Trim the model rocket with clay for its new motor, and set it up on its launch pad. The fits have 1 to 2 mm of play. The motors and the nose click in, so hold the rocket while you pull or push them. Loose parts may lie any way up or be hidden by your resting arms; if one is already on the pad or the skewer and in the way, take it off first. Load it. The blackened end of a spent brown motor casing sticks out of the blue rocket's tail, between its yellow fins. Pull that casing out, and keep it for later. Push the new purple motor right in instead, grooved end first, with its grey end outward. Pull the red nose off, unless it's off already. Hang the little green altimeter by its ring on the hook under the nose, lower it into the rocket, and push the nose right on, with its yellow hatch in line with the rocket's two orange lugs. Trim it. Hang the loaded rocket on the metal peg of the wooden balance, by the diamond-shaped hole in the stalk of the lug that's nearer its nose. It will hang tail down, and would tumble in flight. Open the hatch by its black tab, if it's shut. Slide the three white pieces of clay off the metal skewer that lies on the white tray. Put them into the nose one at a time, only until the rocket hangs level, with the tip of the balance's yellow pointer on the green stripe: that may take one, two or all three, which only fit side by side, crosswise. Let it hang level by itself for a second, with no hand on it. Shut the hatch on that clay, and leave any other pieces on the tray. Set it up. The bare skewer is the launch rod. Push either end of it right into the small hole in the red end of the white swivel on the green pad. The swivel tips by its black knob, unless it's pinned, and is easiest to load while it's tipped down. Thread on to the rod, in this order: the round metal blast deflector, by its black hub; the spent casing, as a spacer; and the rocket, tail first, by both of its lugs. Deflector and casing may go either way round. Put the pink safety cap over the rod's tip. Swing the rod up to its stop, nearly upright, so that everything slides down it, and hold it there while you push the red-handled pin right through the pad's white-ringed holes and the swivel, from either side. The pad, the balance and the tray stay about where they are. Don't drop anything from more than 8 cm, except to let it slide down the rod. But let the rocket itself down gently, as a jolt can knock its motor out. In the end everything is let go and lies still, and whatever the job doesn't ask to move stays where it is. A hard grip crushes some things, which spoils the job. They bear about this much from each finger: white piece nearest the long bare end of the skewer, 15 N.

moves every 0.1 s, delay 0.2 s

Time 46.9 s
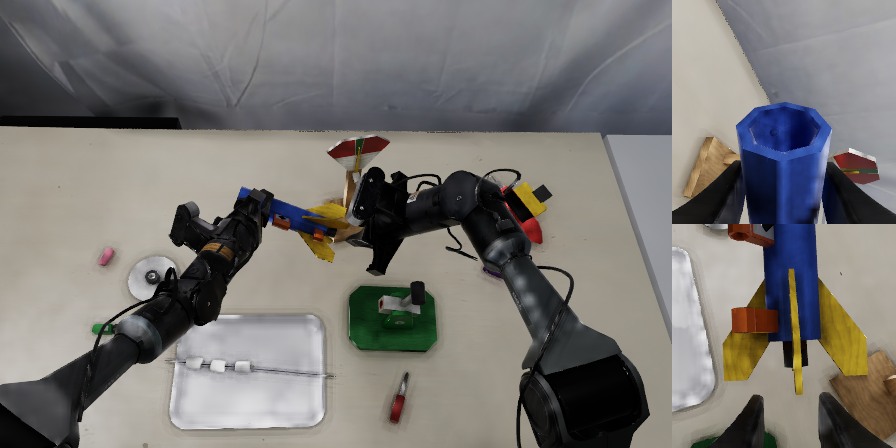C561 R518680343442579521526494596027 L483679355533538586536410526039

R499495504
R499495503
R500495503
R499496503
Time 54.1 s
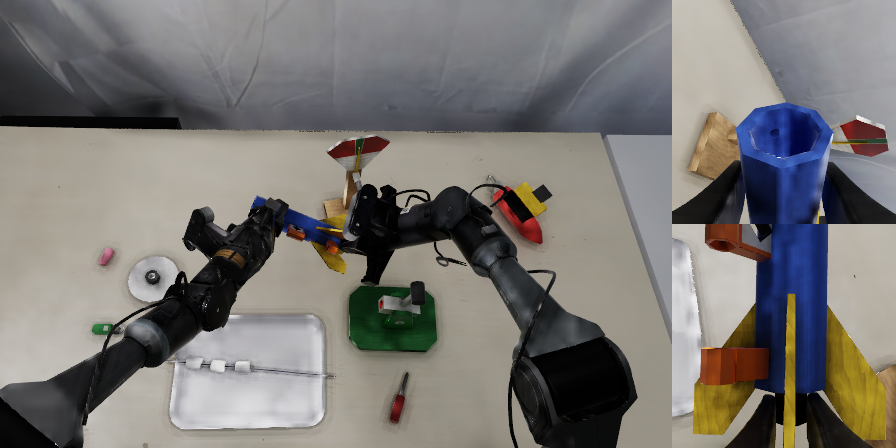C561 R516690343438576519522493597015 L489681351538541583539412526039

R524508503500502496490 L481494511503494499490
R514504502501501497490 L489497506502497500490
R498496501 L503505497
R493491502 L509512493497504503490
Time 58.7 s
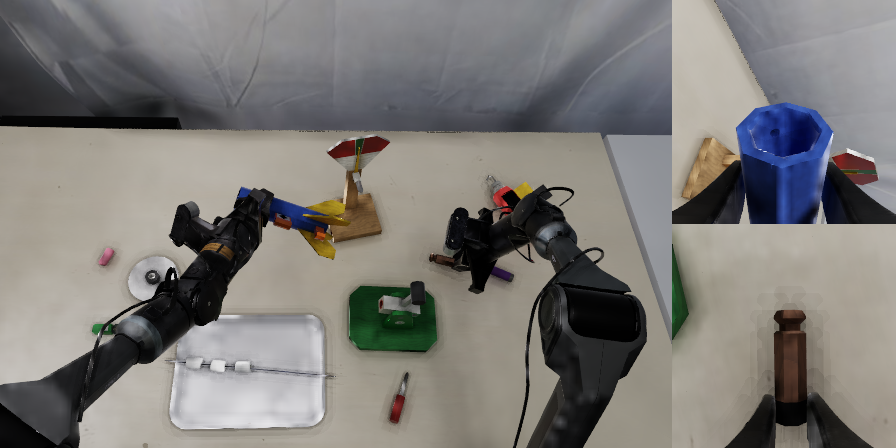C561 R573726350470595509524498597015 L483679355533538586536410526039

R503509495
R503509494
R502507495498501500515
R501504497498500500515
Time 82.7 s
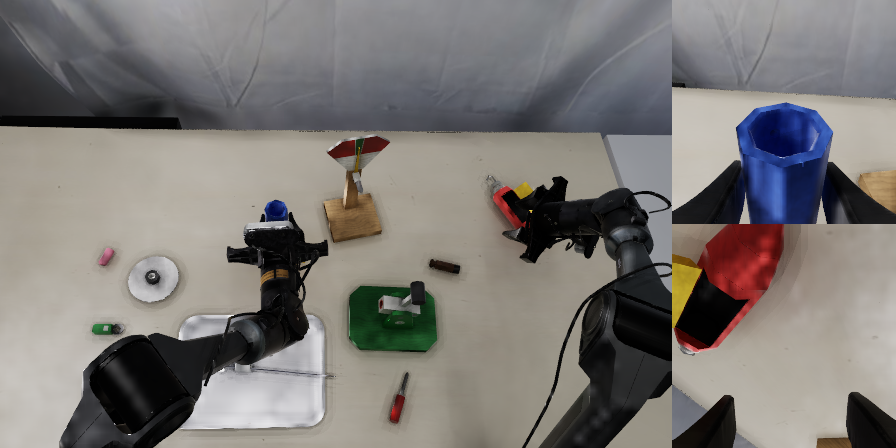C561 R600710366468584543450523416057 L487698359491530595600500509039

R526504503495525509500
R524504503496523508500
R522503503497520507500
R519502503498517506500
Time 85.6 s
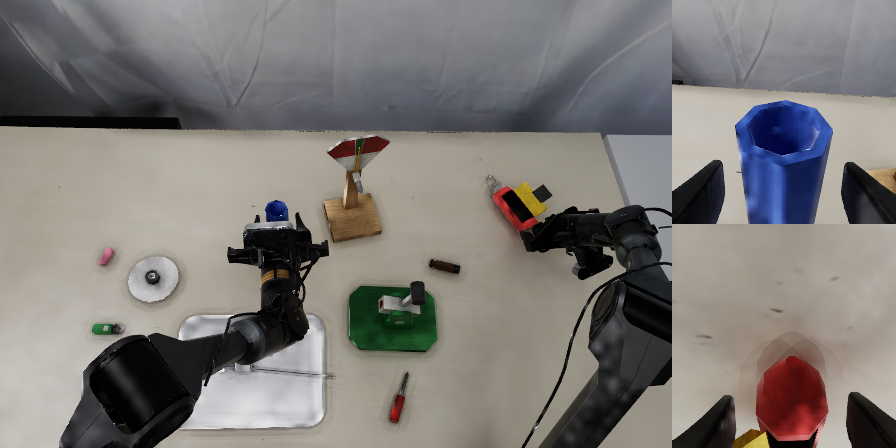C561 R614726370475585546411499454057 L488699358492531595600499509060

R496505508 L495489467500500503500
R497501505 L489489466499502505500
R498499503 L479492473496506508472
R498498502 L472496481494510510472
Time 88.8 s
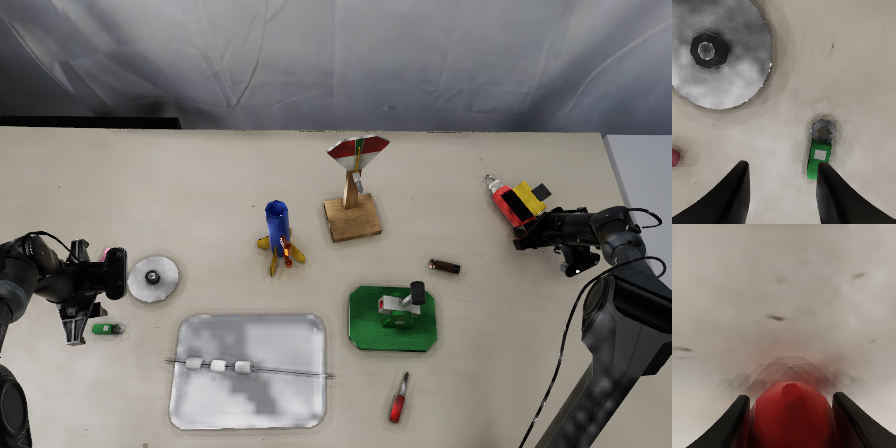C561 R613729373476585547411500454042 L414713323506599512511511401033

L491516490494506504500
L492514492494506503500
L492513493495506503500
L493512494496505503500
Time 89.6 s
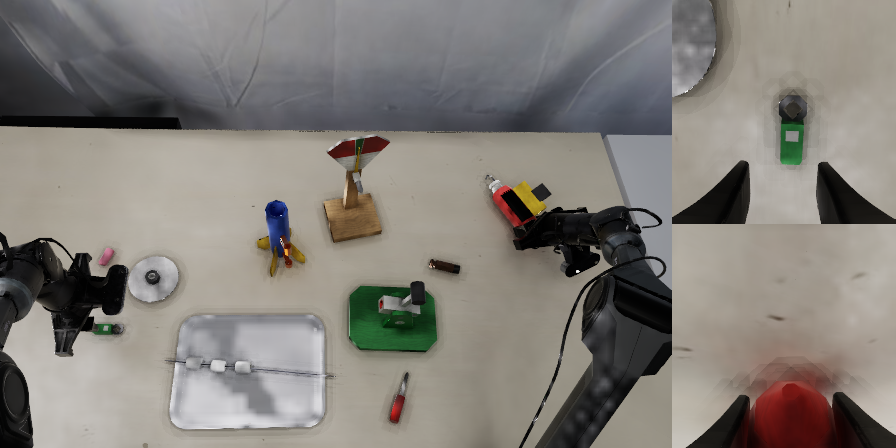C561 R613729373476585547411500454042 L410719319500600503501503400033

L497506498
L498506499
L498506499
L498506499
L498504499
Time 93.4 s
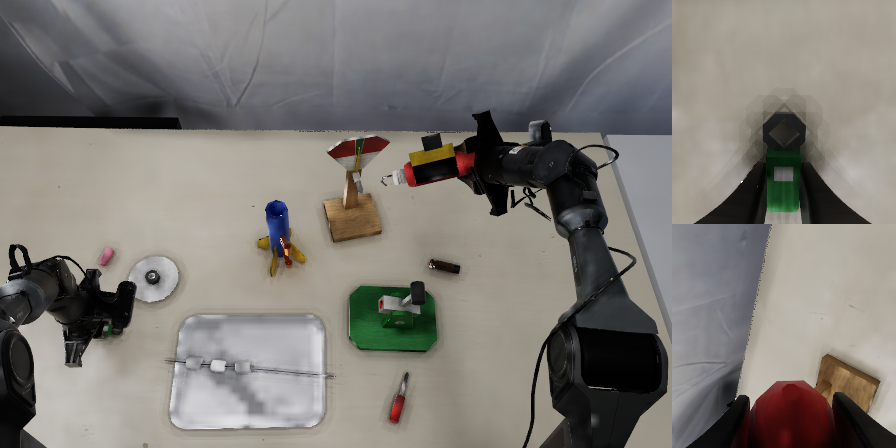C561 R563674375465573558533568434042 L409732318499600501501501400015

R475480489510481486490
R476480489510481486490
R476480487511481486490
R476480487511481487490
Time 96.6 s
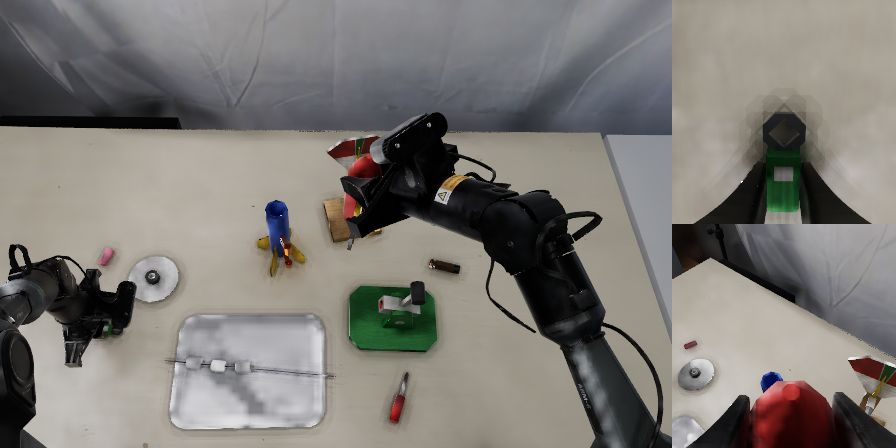C561 R517631337440553560572504569041 L409732318499600501501501400015

hold
hold
hold
hold
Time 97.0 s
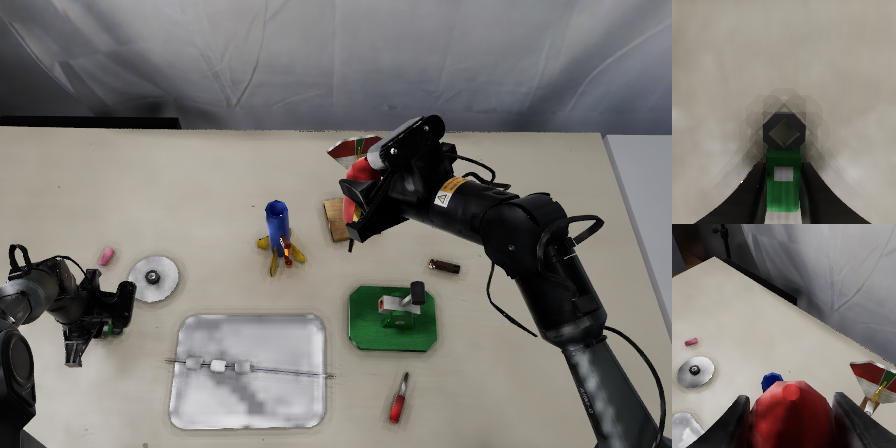C561 R516631336440553560571502570041 L409732318499600501501501400015

L503487500
L505474501501500501490
L518470503505497503490
L530471506508495505490
L534477506509494506490
L537483504511493504490
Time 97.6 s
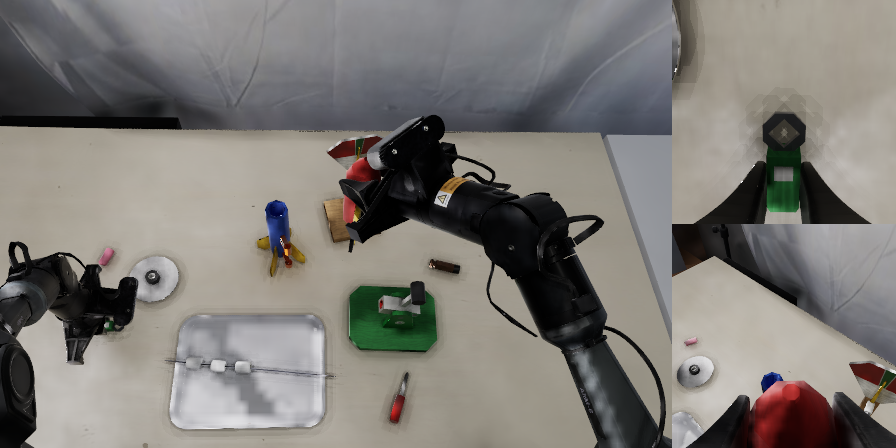C561 R516631336440553560571501570041 L414725319497600505503505400015

L538484504513493502490
L541484505515493501490
L529487505512495501490
L530487505512495498490
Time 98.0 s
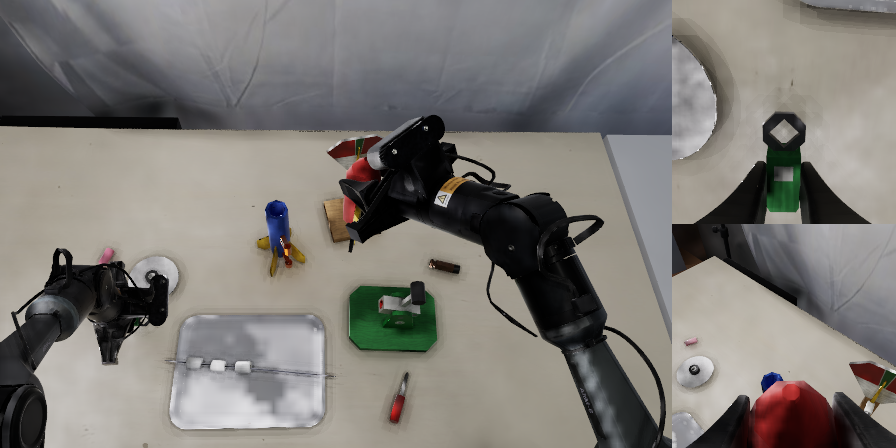C561 R516631336440553560571501570041 L426721319492599515509516402015

L534487504514495495490
L539486504515495494490
L542486506515496491490
L544486509515496488490
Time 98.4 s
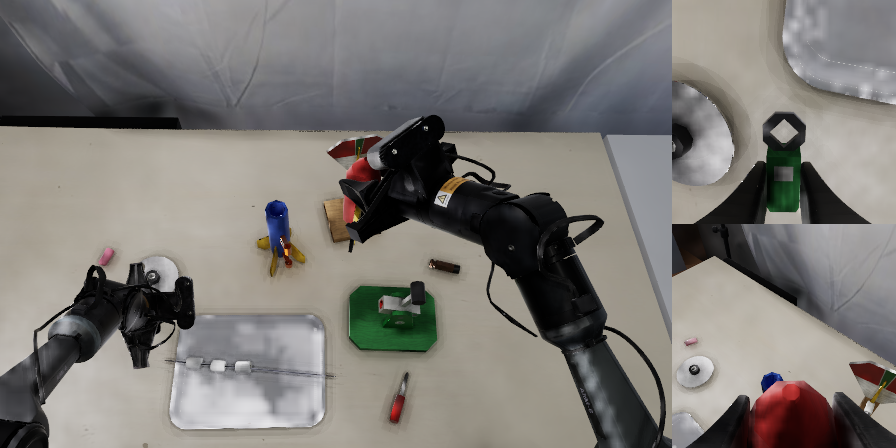C561 R516631336440553560571501570041 L437719319493596527515528405015

L537487509514497489490
L538487512514496487490
L540487516514497485490
L534487515512497486490
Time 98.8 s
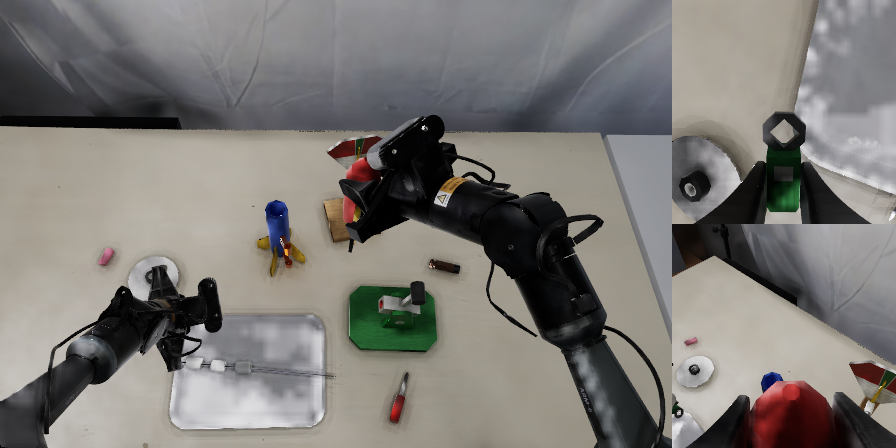C561 R516631337440553560571501570041 L449717321502592540522539410015

L535486517511498485490
L537487518511498483490
L531489515509498486490
L533488514509497484490
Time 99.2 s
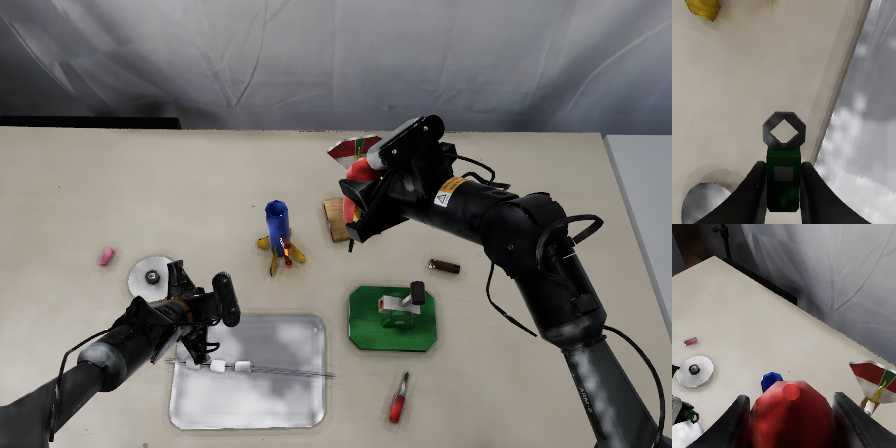C561 R516631337440553560571501570041 L460714327514585551530546416015

L537486514509497481490
L530488511508499485490
L533485511508499484490
L537482511508498481490
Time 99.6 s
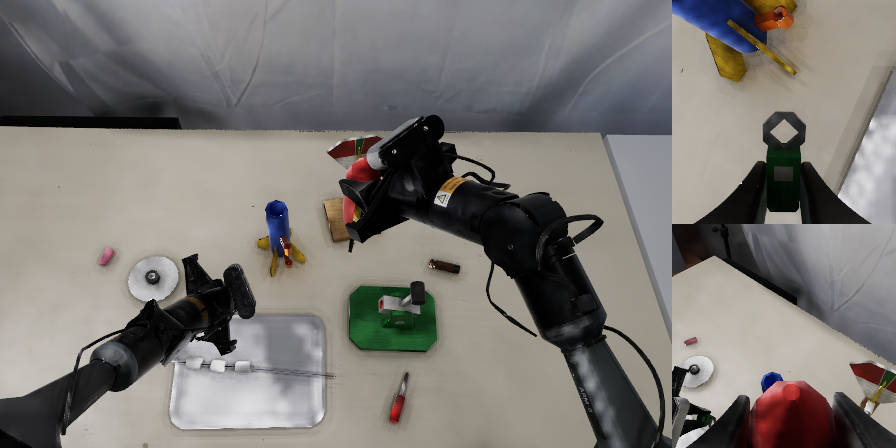C561 R516631337440553560571501570041 L470711331526576559540548422015

L529485509506498484490
L530482509506498482490
L533479508507498480490
L539475507508499476490
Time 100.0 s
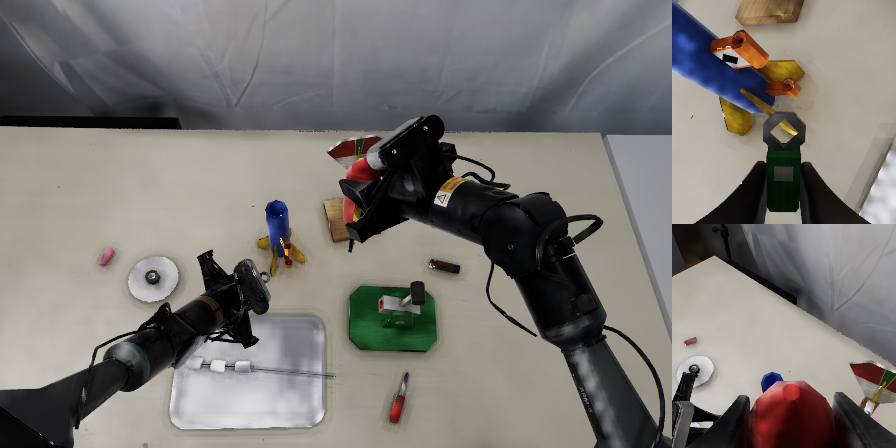C561 R516631337440553560571501570041 L479708334536567565549545426015

L541472505508500475490
L539471503507500473490
L538469501506500473490
L535468499505500473490
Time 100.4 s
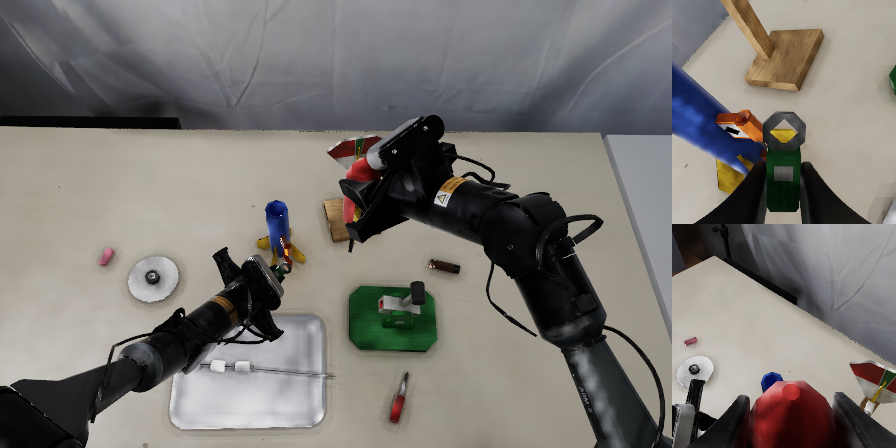C561 R516631337440553560571501570041 L491702335551550570559538429015

L533467498505501473490
L530466496505501473490
L529466494504502473490
L526465492503503473490
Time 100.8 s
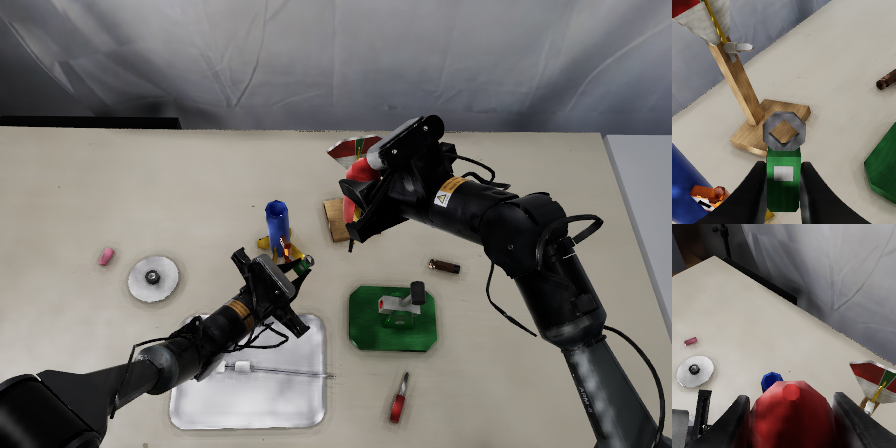C561 R516631337440553560571501570041 L502694335562531572567525431015

L524465490503503473490
L523467492503503475490
L522469494503503477490
L523475503502502483490
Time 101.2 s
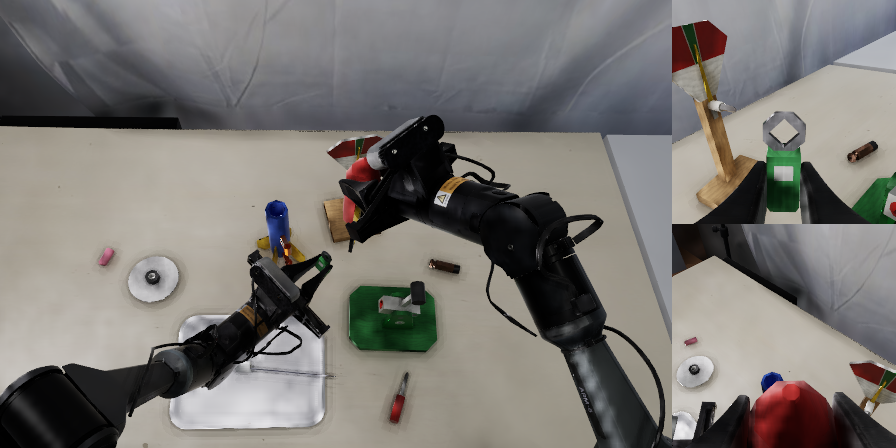C561 R516631337440553560571501570041 L510686332570511570570509429015

L525477512502502487490
L526481517502501492490
L524484518501501495490
L520488514501500497490
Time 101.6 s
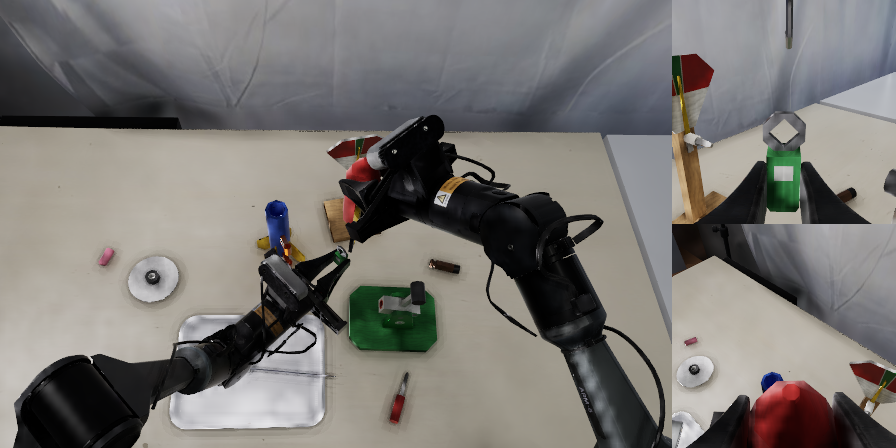C561 R516631337440553560571501570041 L517681335572500569569501428015

L517487512
L515484510
L511479507
L508475505
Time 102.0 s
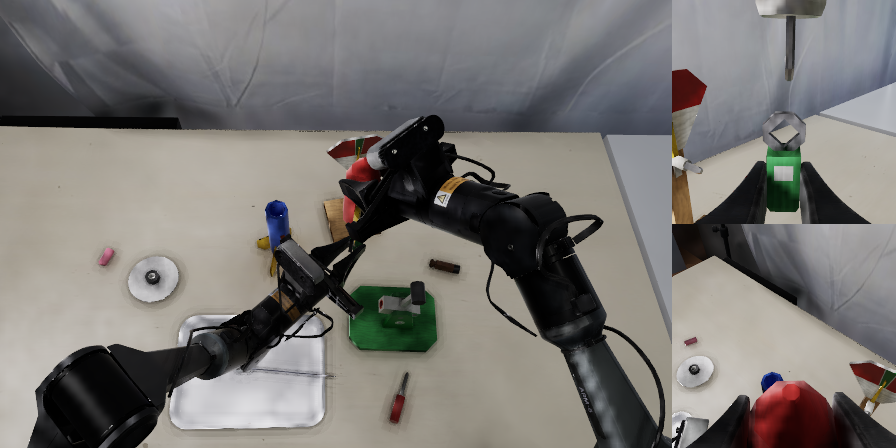C561 R516631337440553560571501570041 L522679339572499569569500428015

L505479502
L504480500501501497490
L503483500501501497490
L503485500501501497490
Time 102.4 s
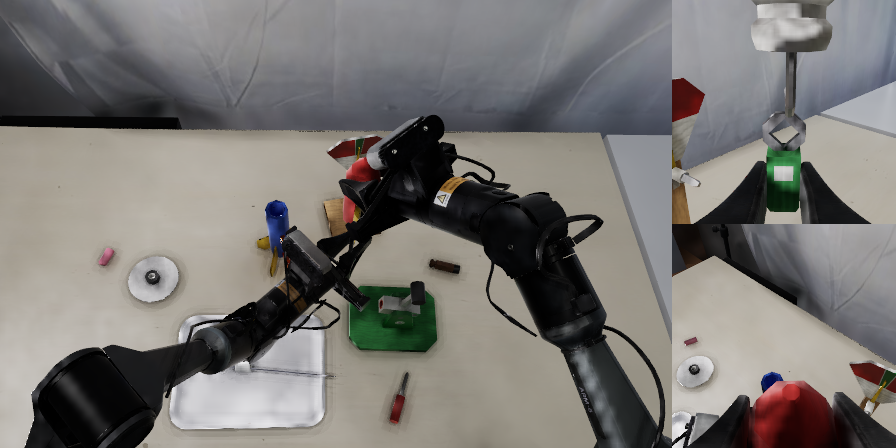C561 R516631337440553560571501570041 L523677340572501570570500428015

L503485500502501497490
L503484499502501497490
L502487499502500498490
L502492500
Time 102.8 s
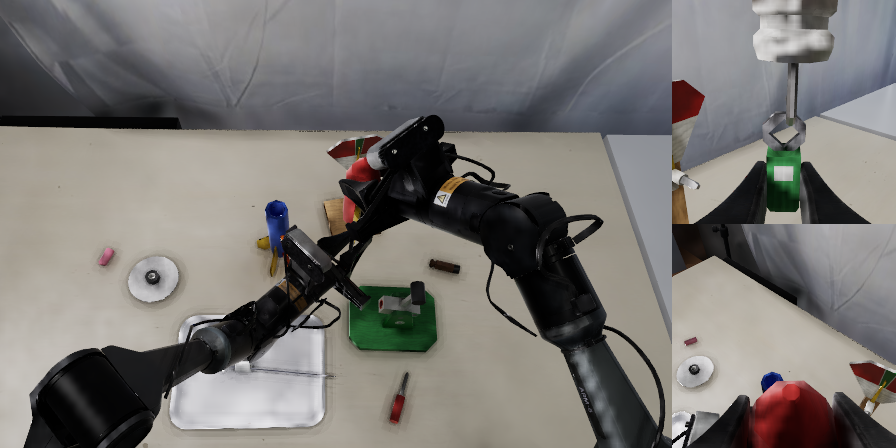C561 R516631337440553560571501570041 L524675341572500569569499428015

L501497500
hold
hold
hold
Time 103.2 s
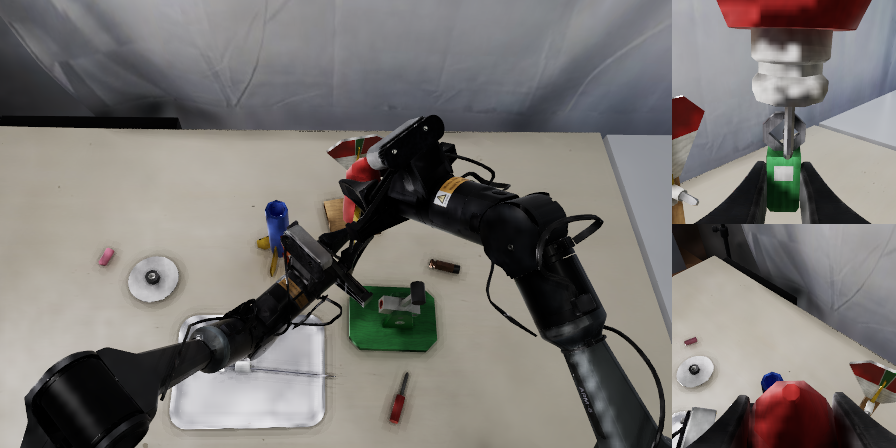C561 R516631337440553560571501570041 L524673341572498569569499428015

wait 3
L499496500499500502490
L499493500497500504490
L499494500498500503490
L499496500
hold
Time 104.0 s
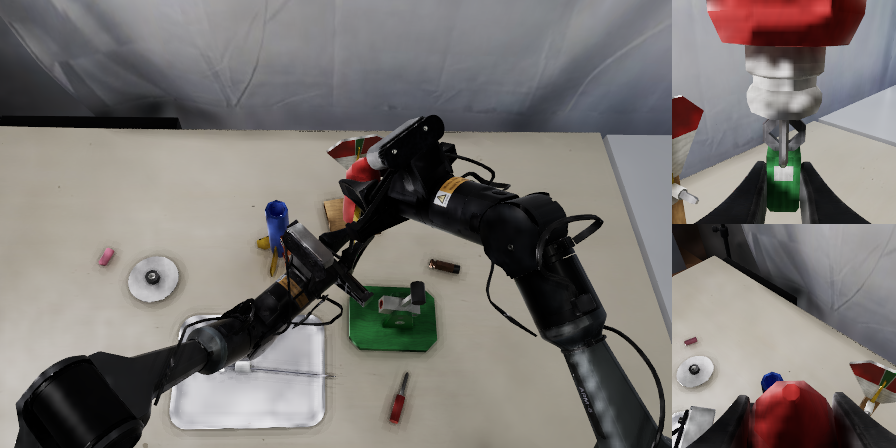C561 R516631337440553560571501570041 L524671340572501569569500428015

hold
L497501498
L495501496
L493502494
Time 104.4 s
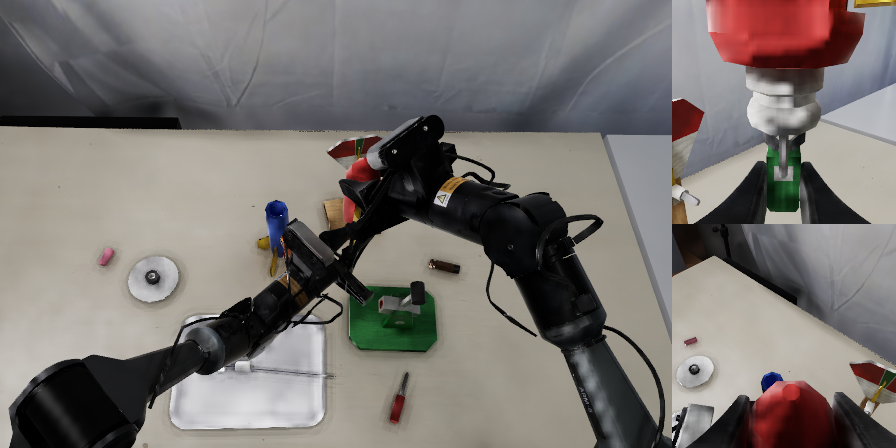C561 R516631337440553560571501570041 L524671340572502569569500428015

L492504493
L494504495
L495502496
L495501496
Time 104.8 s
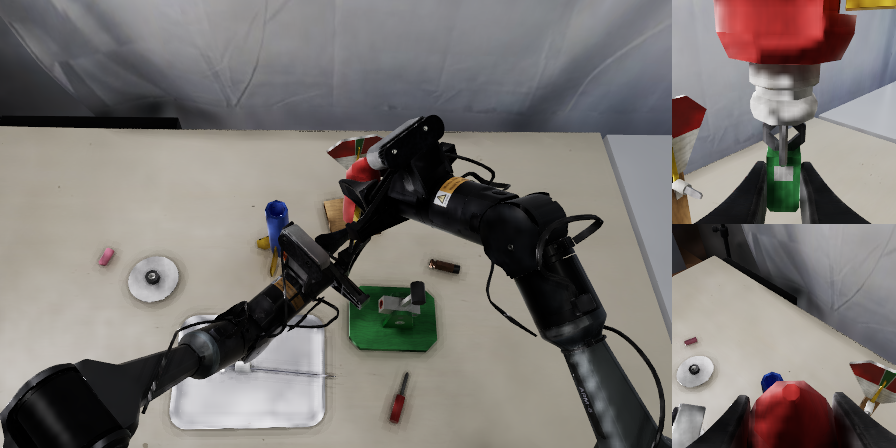C561 R516631337440553560571501570041 L522672338572503569569500428015

L495502495
L495503495
L495504496
L496504497
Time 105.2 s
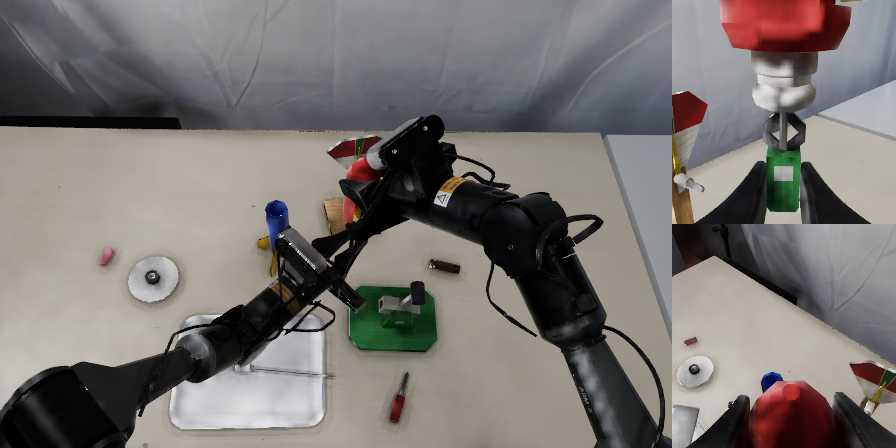C561 R516631337440553560571501570041 L521672337572503569569500428015

L497503497
L498502498
L498501499
L498501499
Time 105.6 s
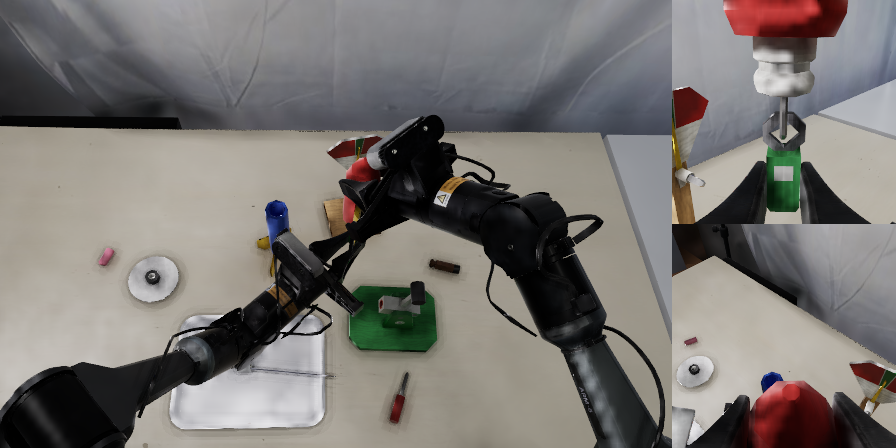C561 R516631337440553560571501570041 L520673337572502569569500428015

L499501499
L499501499
hold
hold
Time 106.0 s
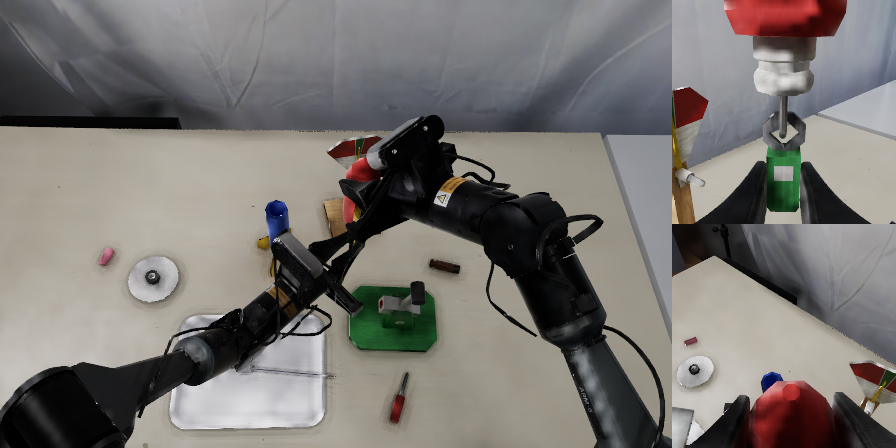C561 R516631337440553560571501570041 L520673336572502569569500428015

hold
hold
hold
L500501500499500500514
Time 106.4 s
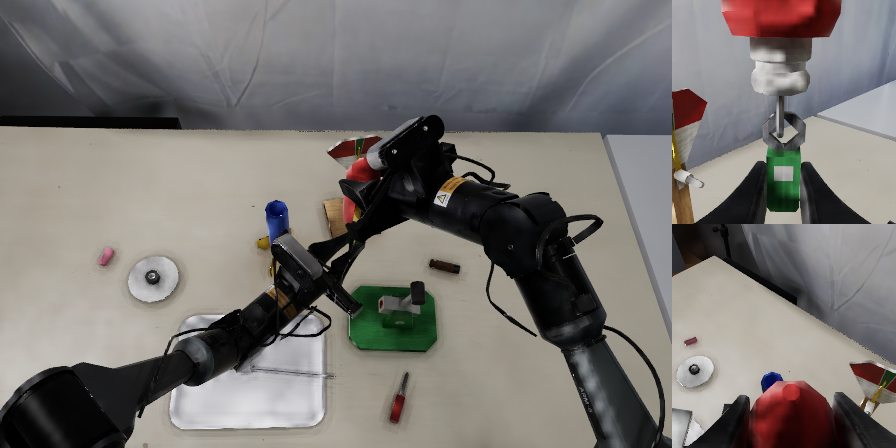C561 R516631337440553560571501570041 L520673336572501569569500428015

L500501500499500500505
hold
hold
hold
hold
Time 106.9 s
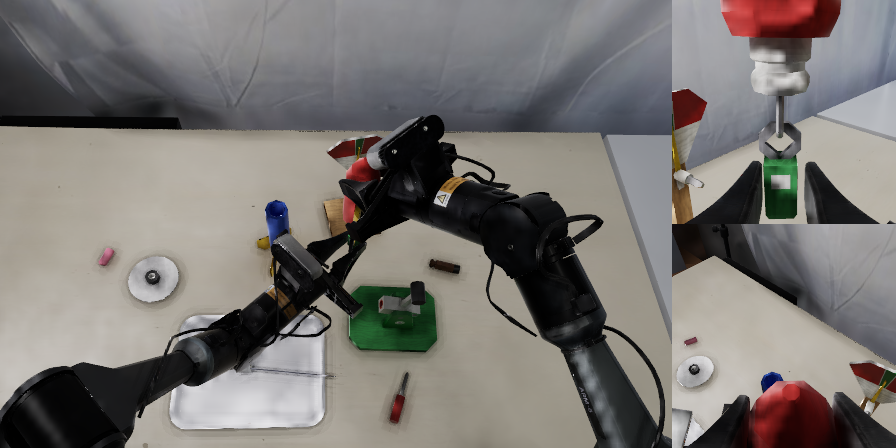C561 R516631337440553560571501570041 L520673336572501569569500428020

hold
L495502496500500500515
L490503491500500500515
L481501485500500500508
L475496482
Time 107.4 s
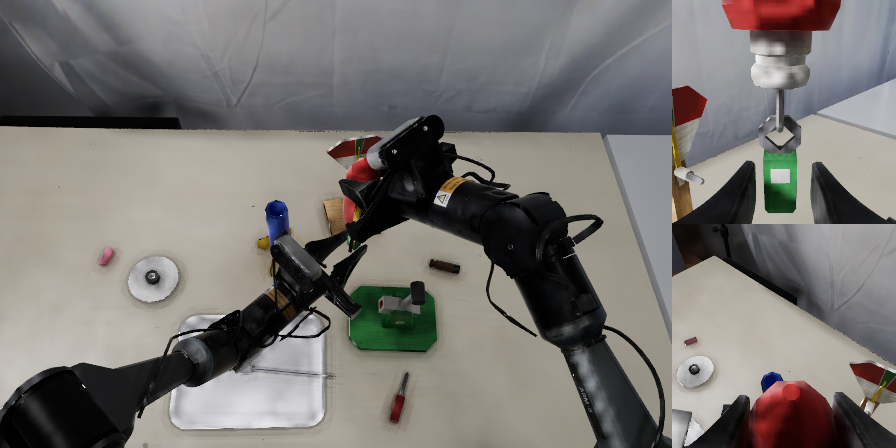C561 R516631337440553560571501570041 L519675335572503569569500428034

L467493489498499498526
L461493497496498497526
L461495502495498497513
L461499505493498499500
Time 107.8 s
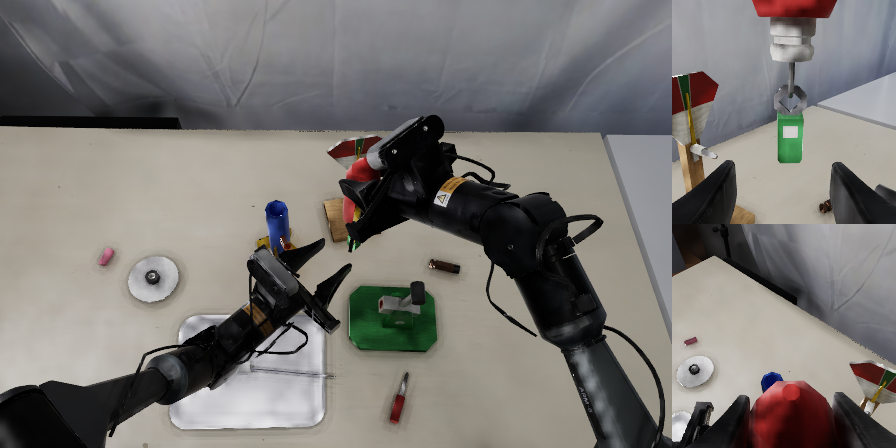C561 R516631337440553560571501570041 L509674331572504570570498428059

L460501506492498499500
L458502507492498499500
L472502504494499500500
L472502504494499500500
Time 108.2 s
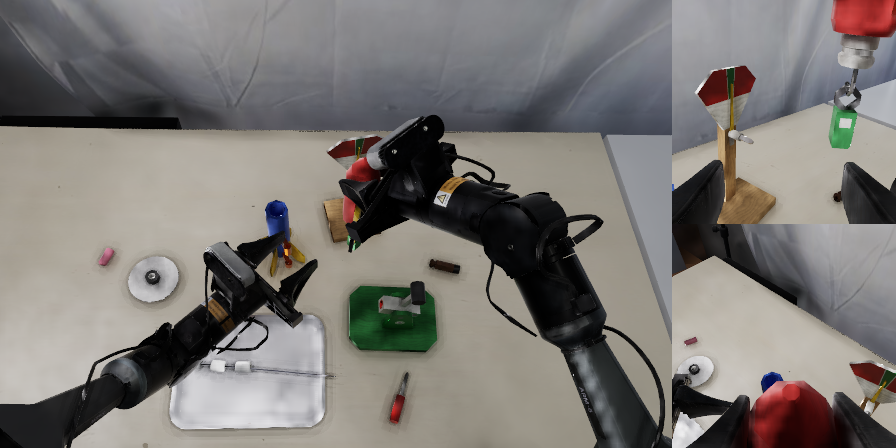C561 R516631337440553560571501570041 L495673332570508571572491431060

L467502505493498500500
L459502507492498499500
L472502505494499499500
L472502504494499499500
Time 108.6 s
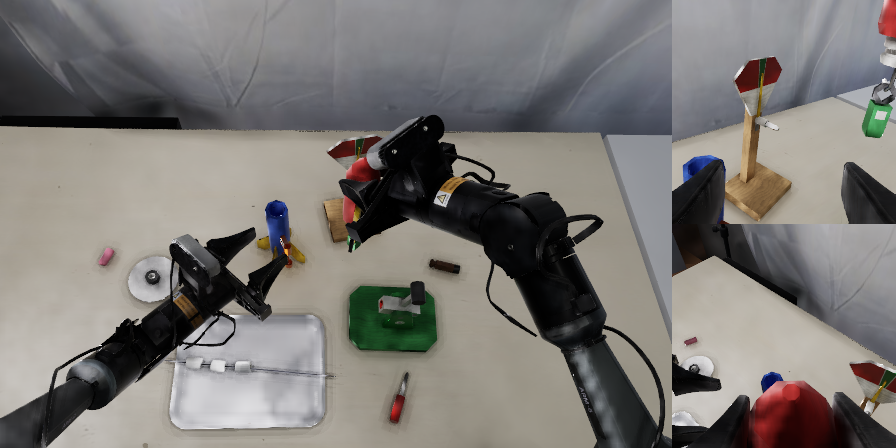C561 R516631337440553560571501570041 L484673334568512572573485433060

L468501504493498499500
L460499506492498498500
L474498504495499499500
L474496504496500499500
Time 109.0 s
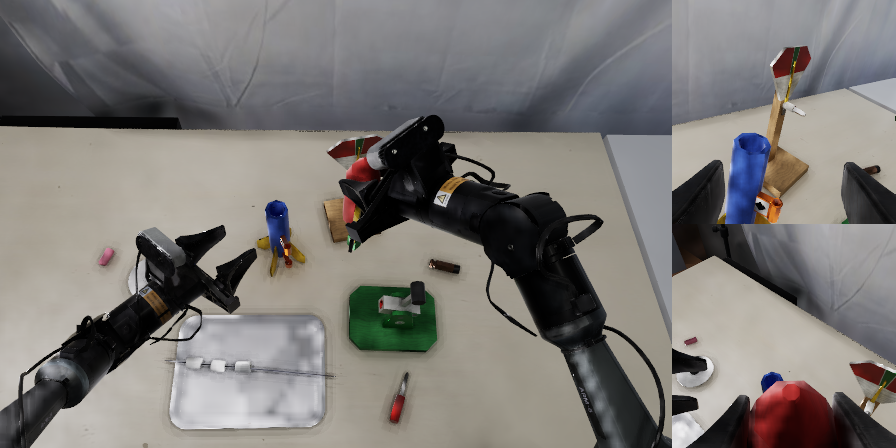C561 R516631337440553560571501570041 L472675336566518573575479437060

L470494506496499498500
L464493508495499498500
L474494506497499498500
L479495505497500498500
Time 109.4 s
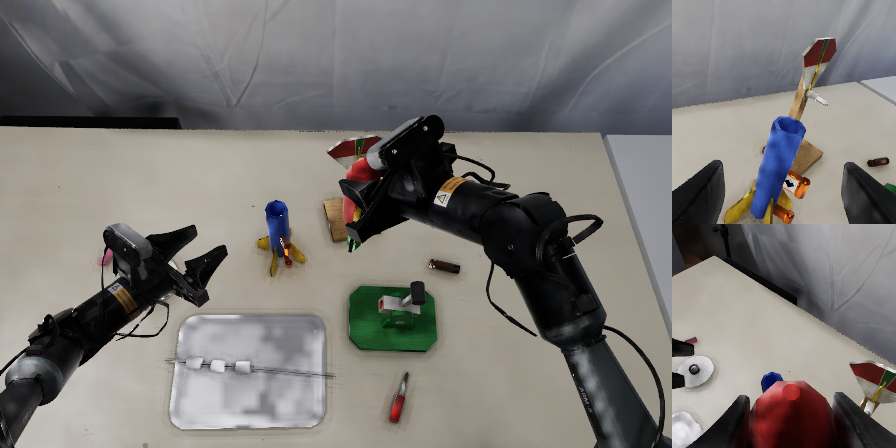C561 R516631337440553560571501570041 L461675337565522573576474441060

L481498505497500498500
L481498505497500498500
L483499505497500499500
L486499505
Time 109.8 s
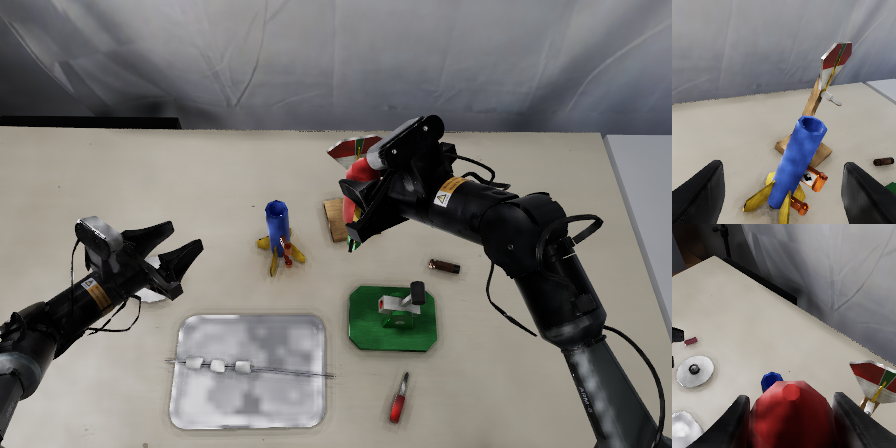C561 R516631337440553560571501570041 L454675338564524573576471442060

L489499505498500499500
L491498504
L491498504498500499500
L491498504
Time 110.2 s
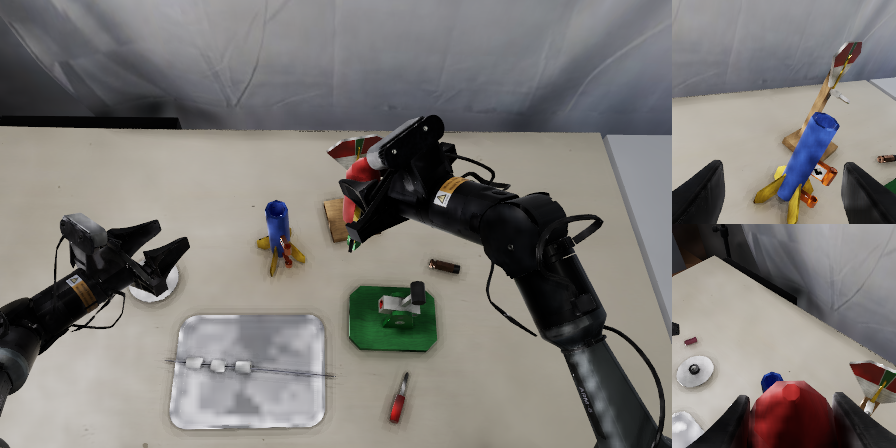C561 R516631337440553560571501570041 L450675338564526572577469444060

L491499505499499499500
L494499504
L497498503
L498498503
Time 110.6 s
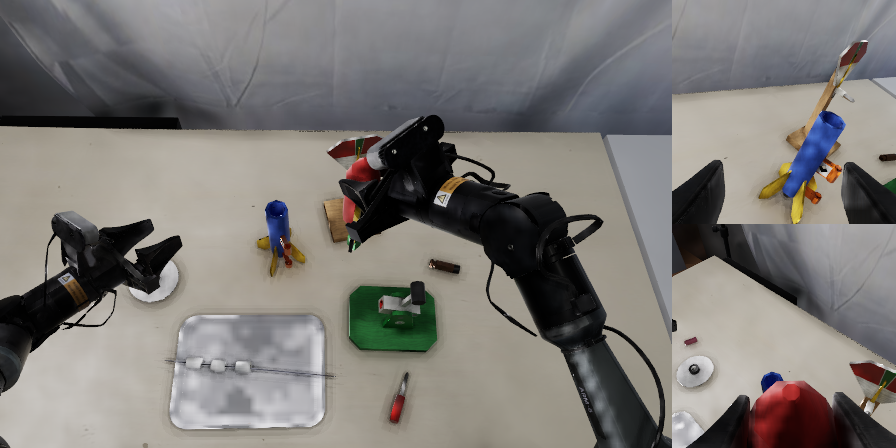C561 R516631337440553560571501570041 L448675339563527572577468445060

L498498503
L498498503
L499498503
L499498503
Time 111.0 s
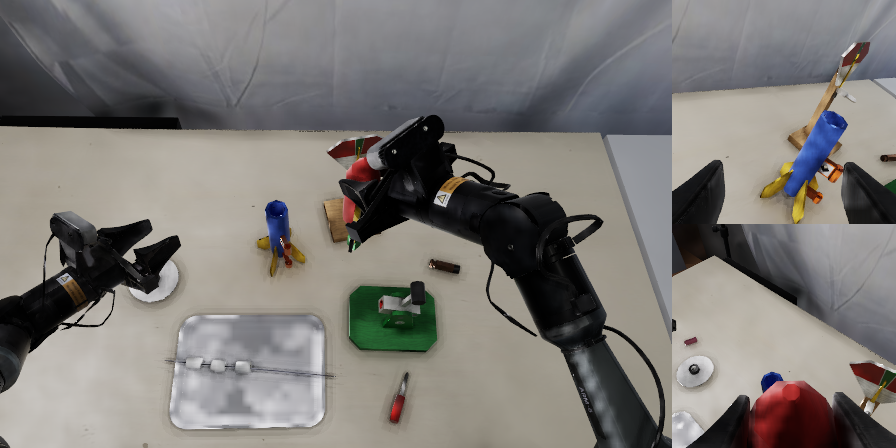C561 R516631337440553560571501570041 L447675339563527573577468445060

L500499502
hold
hold
hold
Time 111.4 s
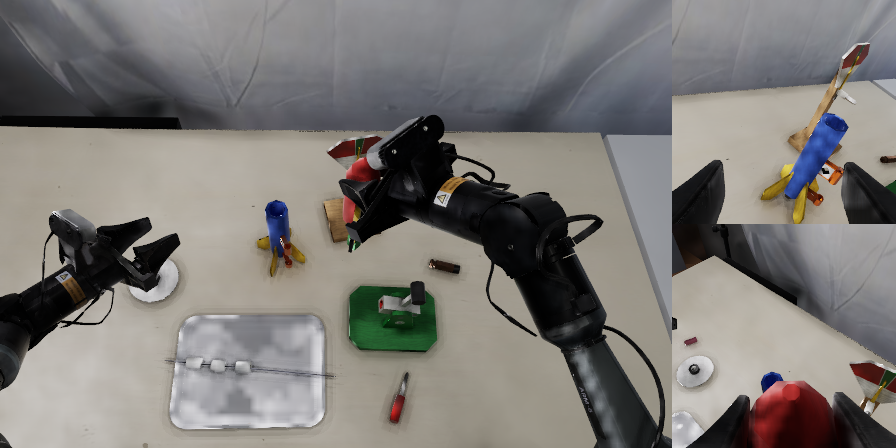C561 R516631337440553560571501570041 L447674339564527572577468445060

R491501507500503500490
R481502515500507500490
R474501522500510501490
R473498526502511502490
R474496526502511502490
R474495525503511502490
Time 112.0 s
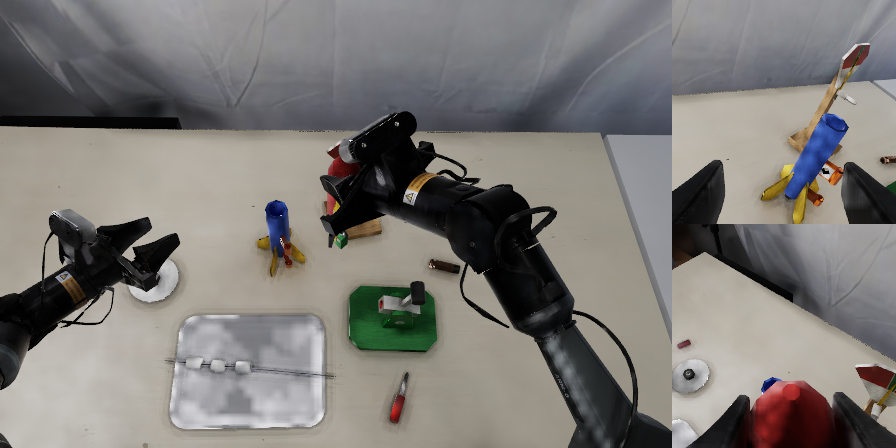C561 R508635341445555563576502565041 L447674339563527573577467445060

R474495525503511502490
R473495525503511503490
R475495523503510503490
R479495520502509502490
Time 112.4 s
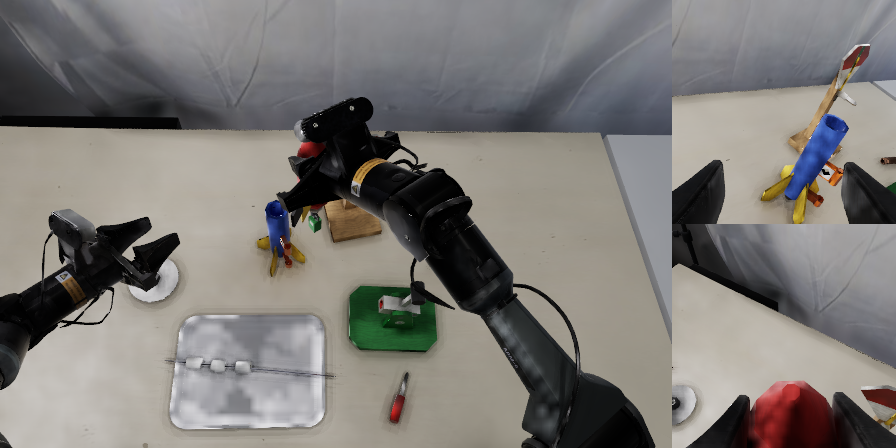C561 R498636349452555569583501556041 L447674339563526573577467445060

R484495516502507501490
R492495509501505501490
R494496507500505501490
R495495507501504501490
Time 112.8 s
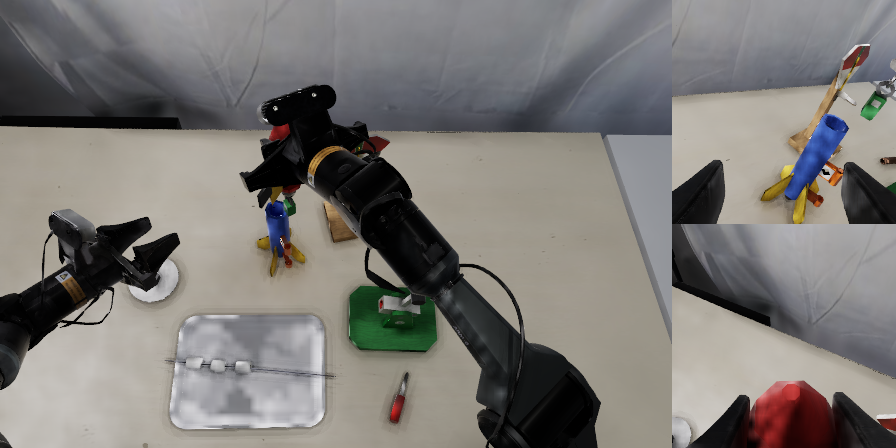C561 R491637355457553573587501550041 L447674339563526573577467445060

R495496507501504501490
R495496506501504500490
R495496505500504500490
R496496505500503500490
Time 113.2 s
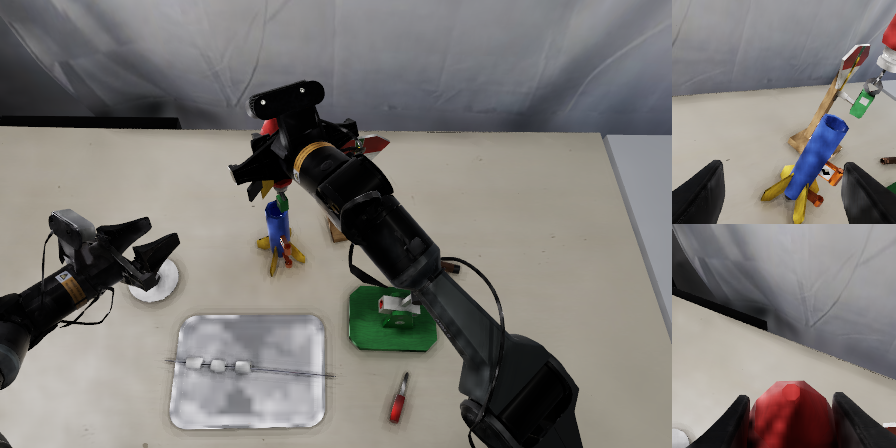C561 R488637357459553575588502547041 L447674339563526573577467445060

R496496505501503501490
R498495504501503501490
R500495502
R502494501
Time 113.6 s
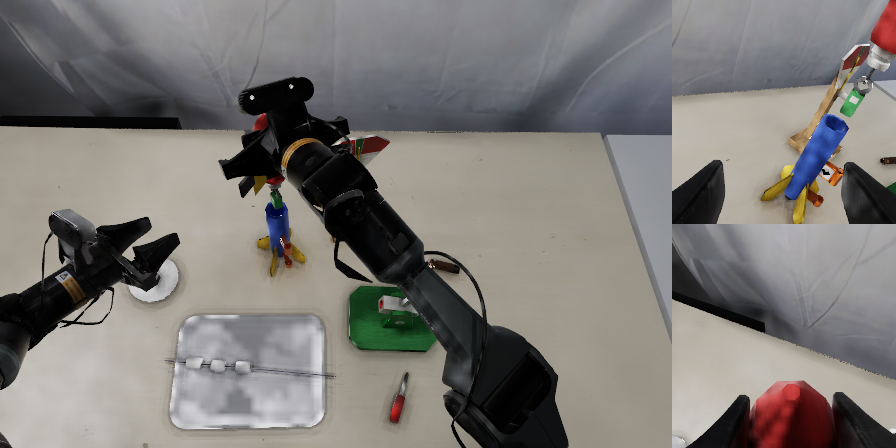C561 R486638359461553575589502545041 L447674339563526573577467445060

R503494500
R503494500
R503494500
R502494500
